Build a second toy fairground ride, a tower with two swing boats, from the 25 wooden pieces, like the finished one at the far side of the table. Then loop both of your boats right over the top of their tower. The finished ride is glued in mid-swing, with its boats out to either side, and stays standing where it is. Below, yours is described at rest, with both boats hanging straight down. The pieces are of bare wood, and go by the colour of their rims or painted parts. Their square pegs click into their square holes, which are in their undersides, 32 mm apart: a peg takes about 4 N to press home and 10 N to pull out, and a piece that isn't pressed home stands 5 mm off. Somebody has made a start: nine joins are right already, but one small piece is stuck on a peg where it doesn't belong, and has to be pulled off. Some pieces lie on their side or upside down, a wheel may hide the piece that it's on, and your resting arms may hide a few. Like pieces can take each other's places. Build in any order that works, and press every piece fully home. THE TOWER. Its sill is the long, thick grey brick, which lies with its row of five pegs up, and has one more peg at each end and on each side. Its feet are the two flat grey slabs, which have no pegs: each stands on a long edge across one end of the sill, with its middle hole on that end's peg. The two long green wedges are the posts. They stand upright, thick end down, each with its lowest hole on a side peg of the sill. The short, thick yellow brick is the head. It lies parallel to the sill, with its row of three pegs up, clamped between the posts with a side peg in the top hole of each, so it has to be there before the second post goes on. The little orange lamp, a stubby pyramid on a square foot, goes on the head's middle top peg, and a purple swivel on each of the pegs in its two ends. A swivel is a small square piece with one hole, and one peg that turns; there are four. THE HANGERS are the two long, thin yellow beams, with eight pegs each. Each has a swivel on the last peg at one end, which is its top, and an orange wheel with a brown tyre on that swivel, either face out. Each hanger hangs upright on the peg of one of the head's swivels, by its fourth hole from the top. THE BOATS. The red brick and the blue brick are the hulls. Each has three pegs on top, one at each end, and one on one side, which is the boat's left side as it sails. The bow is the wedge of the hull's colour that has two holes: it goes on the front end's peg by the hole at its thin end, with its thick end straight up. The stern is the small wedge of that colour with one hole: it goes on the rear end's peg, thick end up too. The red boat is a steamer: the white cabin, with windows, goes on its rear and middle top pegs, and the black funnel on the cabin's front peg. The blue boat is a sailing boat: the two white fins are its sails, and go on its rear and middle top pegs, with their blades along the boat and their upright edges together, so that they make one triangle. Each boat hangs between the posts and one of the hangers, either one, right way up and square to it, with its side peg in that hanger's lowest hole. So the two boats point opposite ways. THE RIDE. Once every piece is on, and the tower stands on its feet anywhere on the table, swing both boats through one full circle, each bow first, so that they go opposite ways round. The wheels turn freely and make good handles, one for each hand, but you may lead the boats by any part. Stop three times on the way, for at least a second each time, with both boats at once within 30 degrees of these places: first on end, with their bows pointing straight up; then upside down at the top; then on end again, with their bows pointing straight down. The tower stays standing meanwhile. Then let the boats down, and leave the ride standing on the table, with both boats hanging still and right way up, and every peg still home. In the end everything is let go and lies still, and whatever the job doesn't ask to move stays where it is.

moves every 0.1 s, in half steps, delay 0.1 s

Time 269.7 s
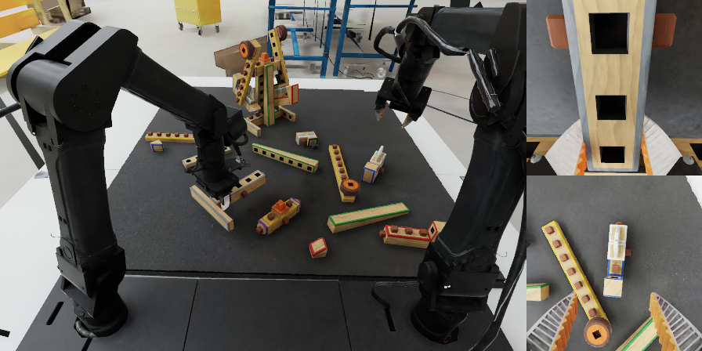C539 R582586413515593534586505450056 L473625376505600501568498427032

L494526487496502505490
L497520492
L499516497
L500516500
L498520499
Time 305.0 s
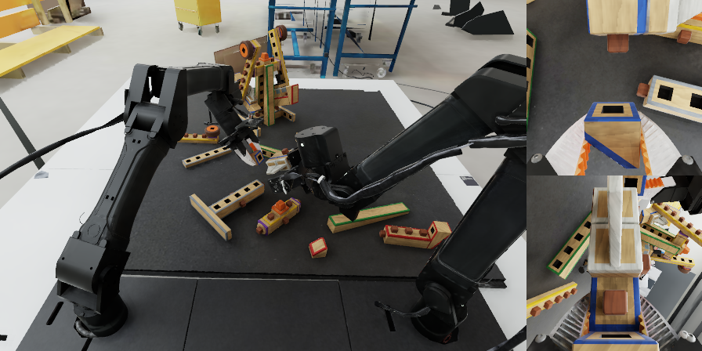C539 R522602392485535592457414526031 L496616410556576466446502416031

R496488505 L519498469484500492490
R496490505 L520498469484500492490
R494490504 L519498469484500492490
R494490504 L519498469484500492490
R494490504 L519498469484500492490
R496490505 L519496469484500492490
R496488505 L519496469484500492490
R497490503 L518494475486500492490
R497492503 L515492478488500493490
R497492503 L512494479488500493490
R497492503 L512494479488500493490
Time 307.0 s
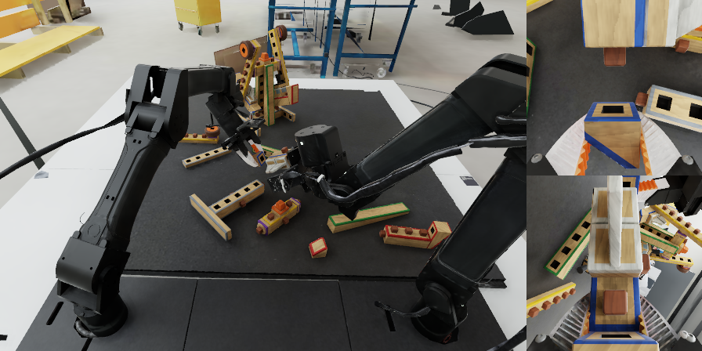C539 R522601392485535592457413526031 L497616409558573464446502416031

R499494502 L507498481490500498490
R499494502 L505498481490500498490
R497494501 L505498481490500498490
R497494501 L505498482490500498490
R497494501 L505498482490500498490
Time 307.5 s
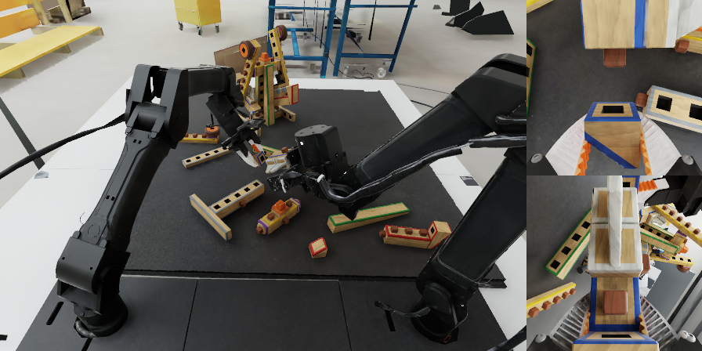C539 R522601392485535592457413526031 L497616409558573464446502416031

R497494501 L505498482490500498490
R497494501 L505498481490500498490
R497494501 L505498482490500498490
R497494501 L505498482490500498490
R497494501 L505498482490500498490
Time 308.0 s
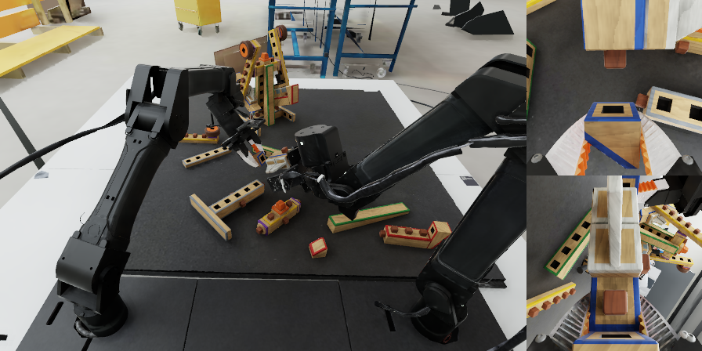C539 R522601393485535592458413526031 L498616409558573464446502416031

R497494501 L503498482490500498490
R499496502 L503500482490500498490
L502500484490500498490
L502500484490500498490
L502500484489500500490
L502500484491500501490
L502498484491500501490
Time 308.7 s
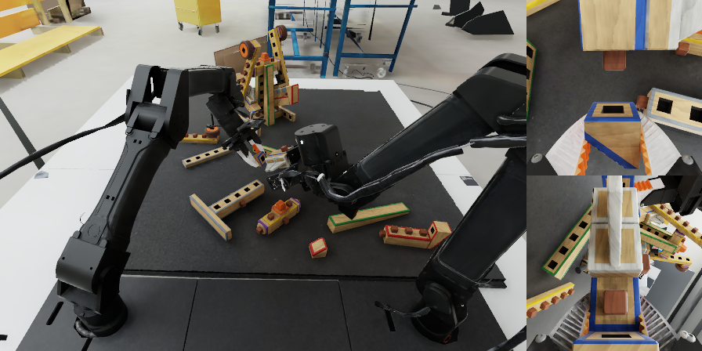C539 R521600393484534593458413525031 L498616409559572464446502416031

L502496484492500499490
L502496484492500499490
L502496484492500499490
L502496484492500499490
L502496484492500499490
L501496485492500499490
L501494487
L499494491
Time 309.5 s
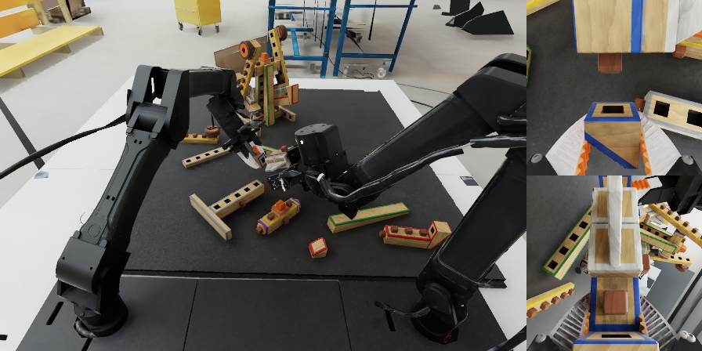C539 R521600393484534593458413525031 L498616408559571462446500416031

L500496494
L500496496
L500496496
L500496496
L499496497
L499496497
L500496496
L499496497
L499496497
L499496497
L499496497
L499496497
hold
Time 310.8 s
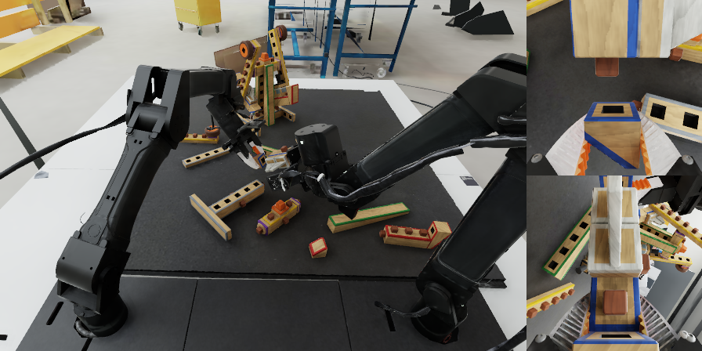C539 R521600393484534593458413525031 L498616407559571461446499416031

hold
hold
hold
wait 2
L509500504498502499490
L516500504494506500490
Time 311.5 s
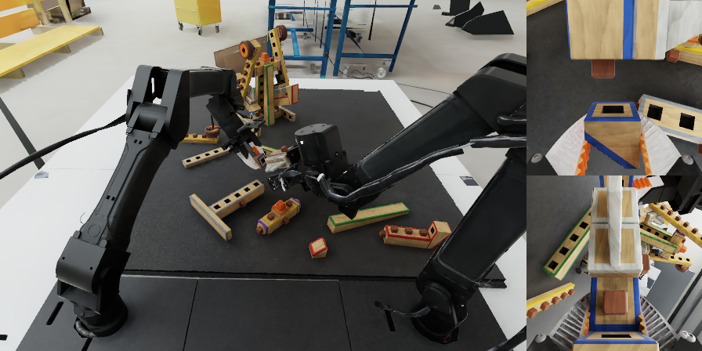C539 R521600393484534593458413525031 L498616406559570461446498416031

L516502504494506500490
L513502488491504501490
L506496472486502503490
L508488473490500503490
L511486476492500503490
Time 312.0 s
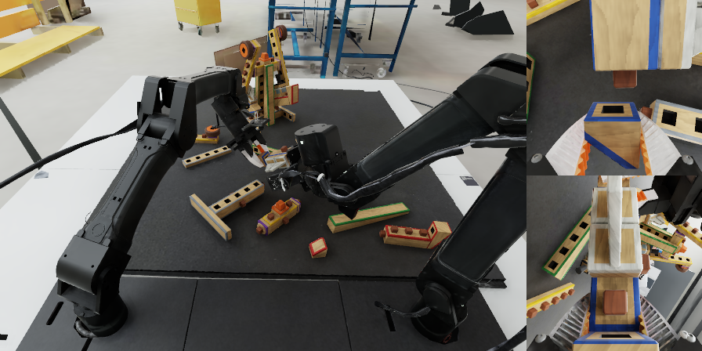C539 R521600393484534593458413525031 L501616408559570459444499417031

L507488481492498503490
L506482490
L500482494
L498482495
L497482497
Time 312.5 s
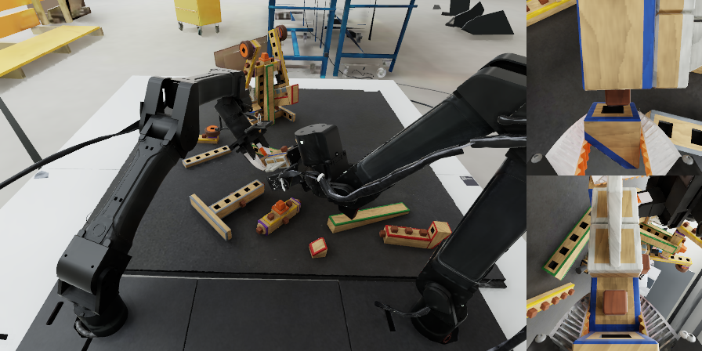C539 R521600393484534593458413525031 L503616406558569456443496418031

L497482497
L499482497
L499482497
L499482497
L499482497
L499482497
L499482497
L499482497
L499482497
L499482497
L499482497
L499482497
L499482497
L499482497
L499482497
L499482497
L499482497
L499484497
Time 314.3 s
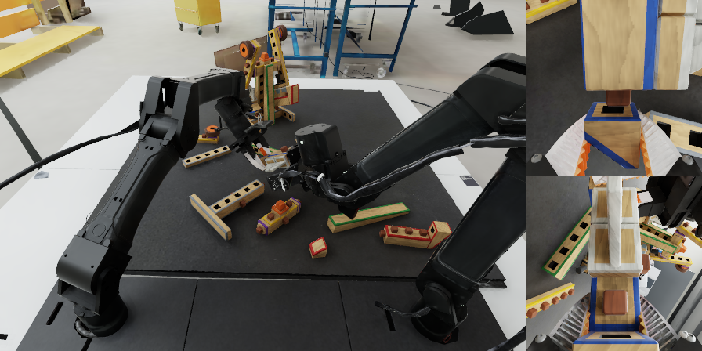C539 R521600393484534593458413525031 L503616406558569457444495417031

L497488497
L498490495
L497490497
L499490497
L500490500
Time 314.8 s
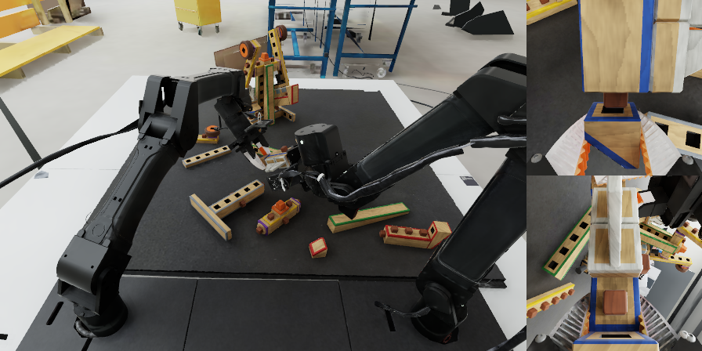C539 R521600393484534593458413525031 L502615405558569456444494417031

L500490500
L500490500
L500490500
L500490500
L500490500
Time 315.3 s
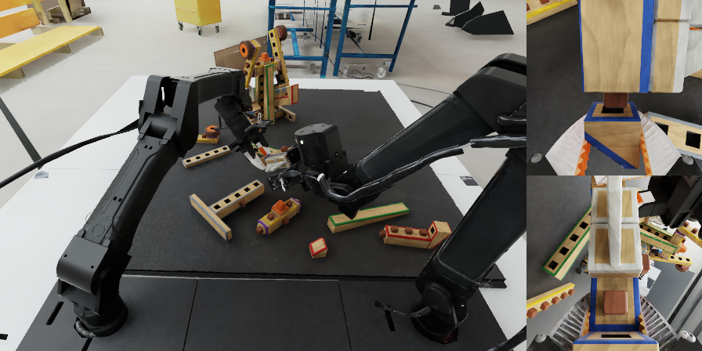C539 R521600393484534593458413525031 L502615405558569456444494417031

L500490500
L500490500
L500490500
L498494499
hold
